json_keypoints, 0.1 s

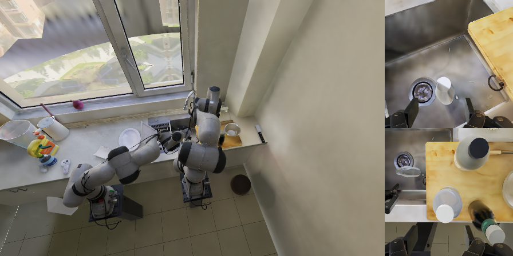R 337 -547 310, 0 0 -100, 0 -100 0, 67. L 386 -349 65, 48 -23 -85, -42 -91 0, 66. Camera -376 -274 1322, 56 -10 -82, -18 -98 0
{"right": {"points": [337.0, -547.5, 430.4, 336.5, -504.2, 310.4, 336.8, -590.8, 310.4]}, "left": {"points": [328.4, -321.2, 166.8, 367.6, -387.5, 65.1, 404.0, -309.6, 64.8]}}

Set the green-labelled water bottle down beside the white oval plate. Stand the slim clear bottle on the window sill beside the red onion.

{"right": {"points": [337.5, -548.2, 403.7, 337.2, -505.1, 283.7, 337.4, -591.5, 283.8]}, "left": {"points": [343.0, -326.7, 145.5, 382.2, -393.1, 43.9, 418.7, -315.0, 43.5]}}
